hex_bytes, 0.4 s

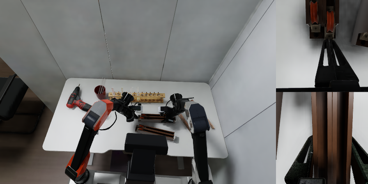R 184 1013 463, -50 86 2, 3 0 100, 42. L 5 997 460, 58 82 -1, -2 0 -100, 0. Camera 1042, 1 83 56, 100 -1 0

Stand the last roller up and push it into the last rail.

8407F480C8098317E2FFF8F981B87D7E985E835FFF
